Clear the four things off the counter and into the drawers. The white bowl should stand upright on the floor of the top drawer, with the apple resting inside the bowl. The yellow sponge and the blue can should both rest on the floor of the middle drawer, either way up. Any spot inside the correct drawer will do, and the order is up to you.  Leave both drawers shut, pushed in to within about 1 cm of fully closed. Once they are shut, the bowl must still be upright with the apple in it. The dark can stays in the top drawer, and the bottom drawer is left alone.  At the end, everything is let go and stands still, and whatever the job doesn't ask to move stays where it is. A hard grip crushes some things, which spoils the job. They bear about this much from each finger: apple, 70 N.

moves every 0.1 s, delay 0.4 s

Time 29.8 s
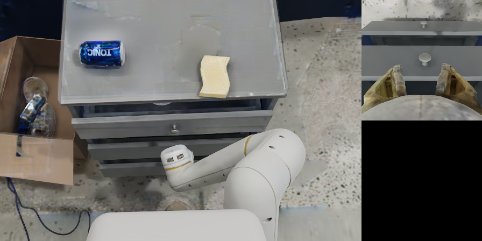C568 R497859363498592540600500505068e543715310

R501519503498501500460
R501508498498501500460
R500501498500500500460
R500501498500500500466
R500501498500500500473
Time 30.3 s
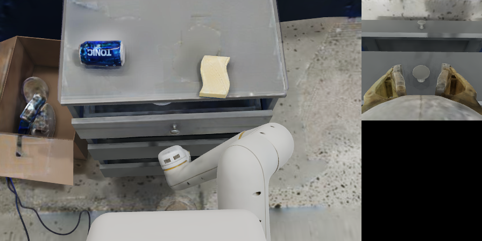C568 R495875368498592539600500505053e541729321

R500501497499500500473
R500501498499500500473
R501501485
R501501472
R501501463
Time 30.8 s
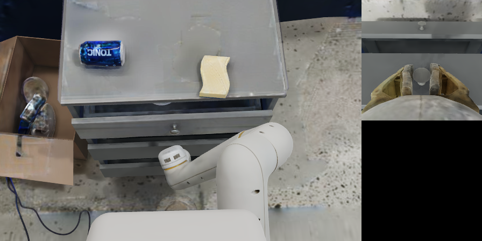C568 R495875368498592539600500505028e541730322

R501501463498500500490
R501501462e503497495
R501501462
R501501462498499500490
R501501462
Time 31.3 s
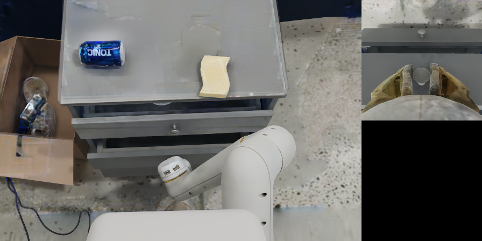C568 R495875358498592539600500505028e544730320

R501501461
R502501461498500500490
R502501462
R502501464
R501501478
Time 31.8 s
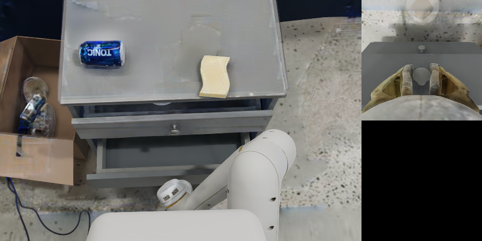C568 R496875339498593538600500505028e545730318

R501501481498500500490
R501501479
R502501477
R501501484
R501501487
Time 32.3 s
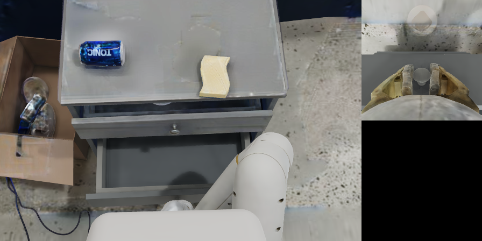C568 R497876324498593536600500505028e547732318

R501501488
R501501488
R501501490
R501501492498499500490
R501501493
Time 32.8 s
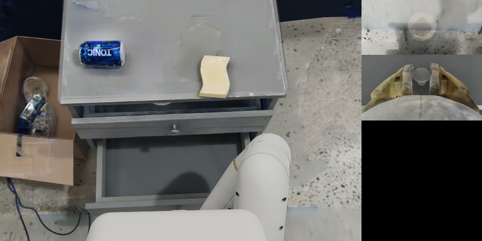C568 R497876316498593536600501504028e547734318

R501501493
R501501492
R501501492
R501501495
R501501497
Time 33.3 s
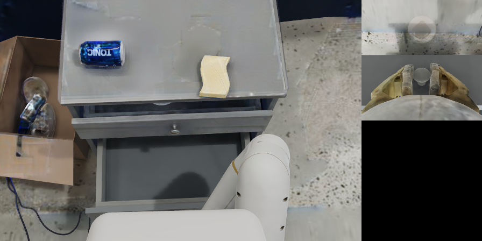C568 R497876313498594535600501505028e547735318

R501501498
R501501498
R501501498
R501501498
R501501498
R501501498
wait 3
R501500499500500499525
R501500499500500499525
R500500501500500500519
R498498504
R499498503
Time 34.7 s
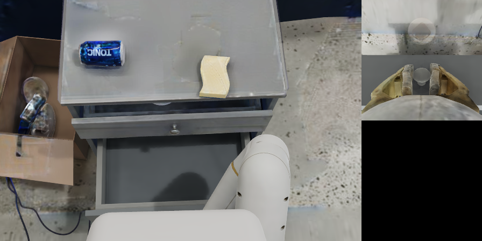C568 R498876310498594534600500505033e547735319

R500499502
hold
R499485496
R500471491
R501455491501500500540
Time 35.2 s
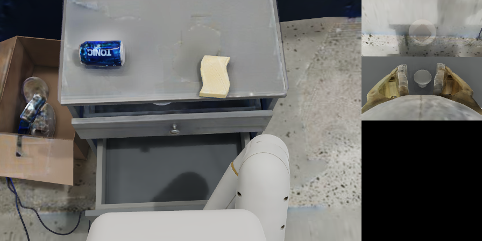C568 R498876310498594534600500505051e547734318

R502446491502500500540
R506443509503499501534
R512445524502499501515
R517444533502502501505
R516445534502502501500
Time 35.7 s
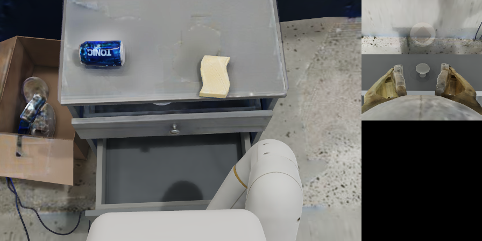C568 R498863305499595532600500505076e549721304

R515446533502502501500
R514447532502501502500
R514447532
R514447531501501502500
R514448529
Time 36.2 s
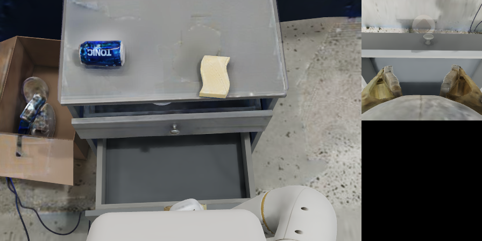C568 R504837315496595530600502507100e551693264

R515449529500502502500
R514450529
R514450529500501502500
R514450528
R514451528500501502500
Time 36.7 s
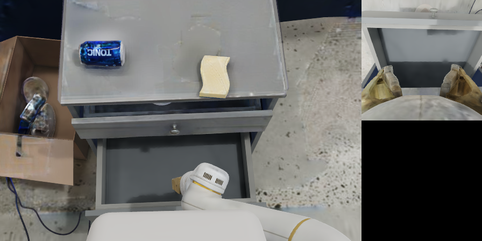C568 R510811330493595530600504508100e551687243

R513452528
R513453529499501502500
R512454531
R511456534499500502500
R509462537
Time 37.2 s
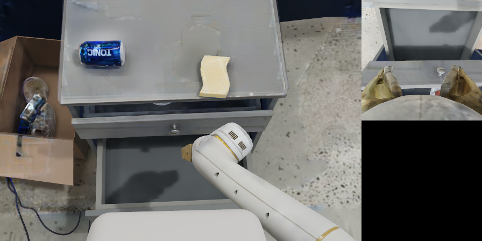C568 R516785344491595529599506508100e553687240

R509466541499499502500
R506476538
R504485533499500502500
R502494519
R501497517
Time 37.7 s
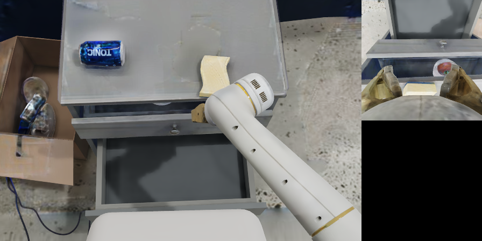C568 R522761361489596527599509508100e555688249

R501496519
R501497519499499501500
R501499513
R501500511
R500501511
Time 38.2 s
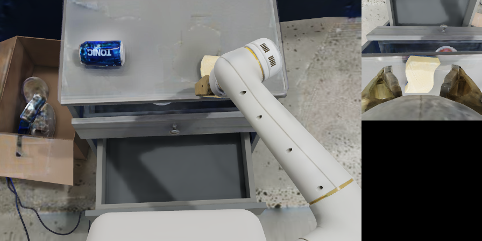C568 R523754374487596526599511508100e555691262

R500501510
R500501507
R501501506
R501502506
R501502506
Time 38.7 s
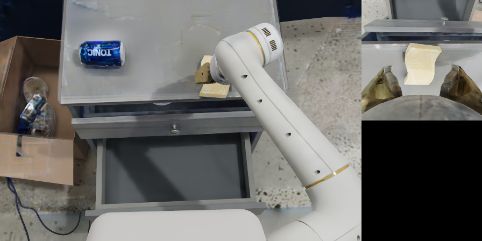C568 R523752381486596525599512509100e555693270

R500501505
R500501505
R501501503
R501502501
hold
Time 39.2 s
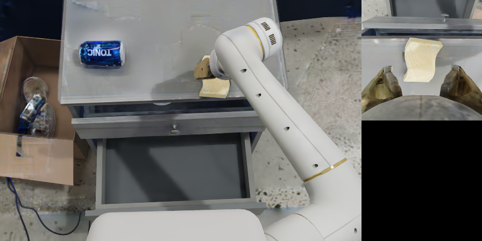C568 R523752384486596525599512509100e554694273

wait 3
R499513503
R498525506
R496529506499500501500
R496525505
R497518503
R499509501499501500460
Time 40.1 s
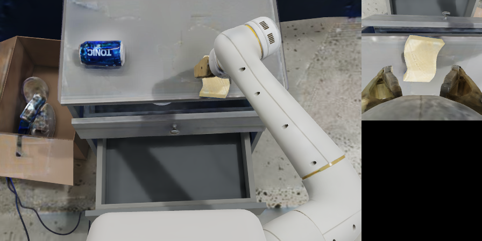C568 R523755386486596526599512509100e554695274

R500502500500501500460
R499500500500500500460
R499500500500500500474
R499499500500500500482
R499499500500500500482
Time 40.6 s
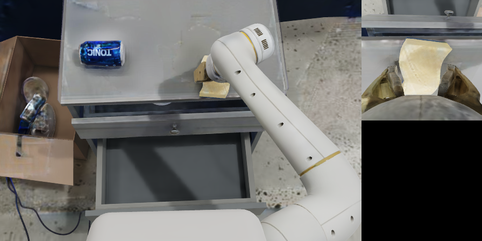C568 R522764388486596525599512508076e555696277

R499499500500500500482
R499492497
R499484494
R499480493
R499480493
R499488496
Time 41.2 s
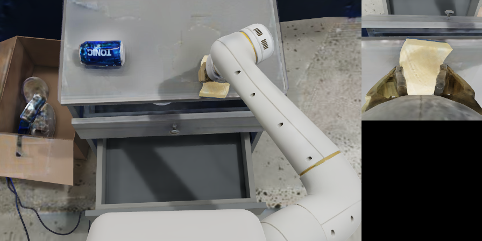C568 R522764387486596525599512508059e555696277

R499495499
hold
hold
R499499487
R498500474500502500490
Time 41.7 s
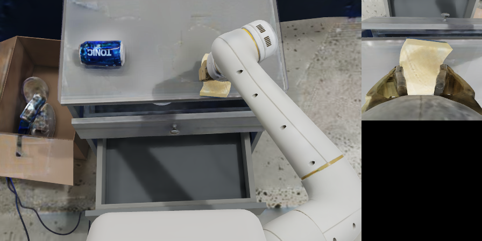C568 R522757385486596525599512508059e554695273

R500498467500503500490
R500498465500503499490
R500499465501503499490
R499500465501502500490
R499505465500503499490
R499509467500504499490
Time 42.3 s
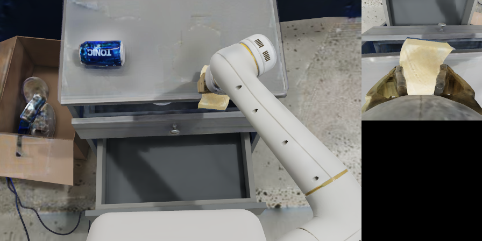C568 R521757374487596524599512505059e555692264

R498517472500504499490
R498523476500504499490
R498529483500503499490
R499532489500503499490
R498535493500503500490
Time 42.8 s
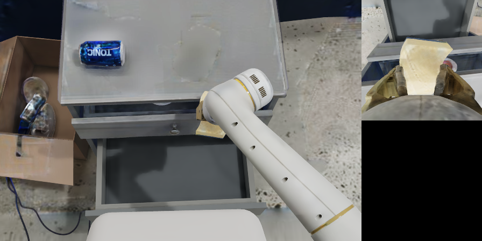C568 R520761357489596525599511500059e555688248

R498536496500503500490
R499537497499503499490
R498537498
R497537498499502500490
R497537498499503500490
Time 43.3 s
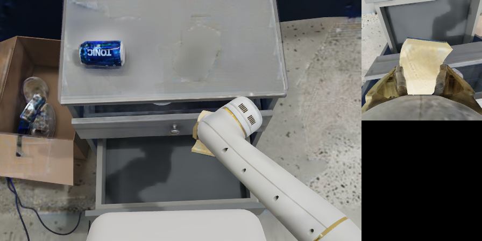C568 R518776351491596527599511494059e554687244

R497537498499502499490
R497537497499502499490
R496538497499502500490
R497538497499502500490
R497538497499502500490
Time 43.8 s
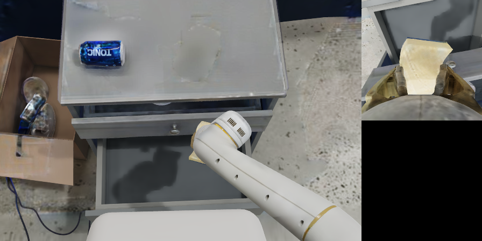C568 R518794350494596527599510488059e555689250

R496537497499502500490
R496538497499502499490
R496538497499502499490
R496538497
R496538497498502500490
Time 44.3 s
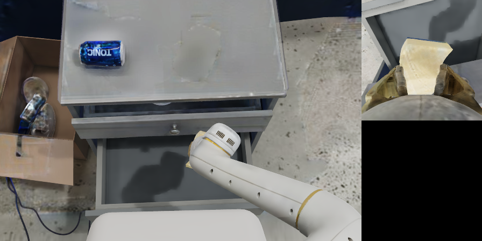C568 R516812350495596527598509483059e556692260

R496538496498503500490
R497538496
R498538496499502500490
R497539496499503499490e495516534
R496539496499502499490e495518535
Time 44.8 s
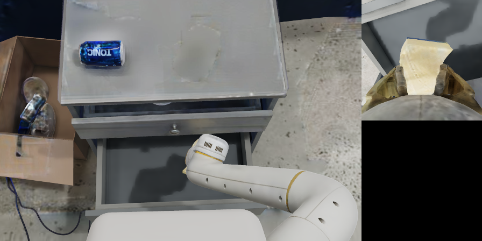C568 R514832349498596527597508478059e555698276

R497539496498501500490
R499539495498502500490
R498539495499503500490
R497539495
R498538495498501500490
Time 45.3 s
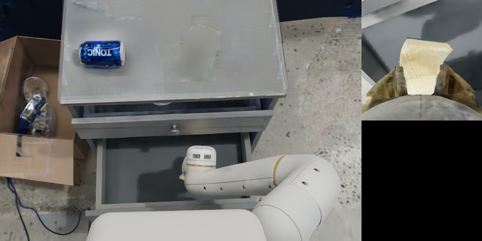C568 R512848349500596527596508474059e553705290

R500524496
R500521496
R500522499
R501523497
R501516497
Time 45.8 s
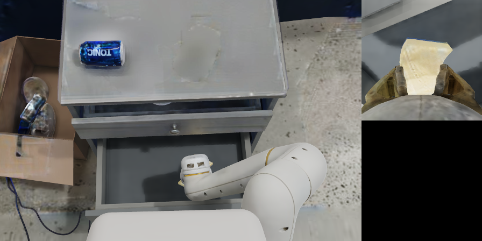C568 R512867348501597526595507471059e554718305

R502513498
R502512499
R503511499
R503509499
R503507499
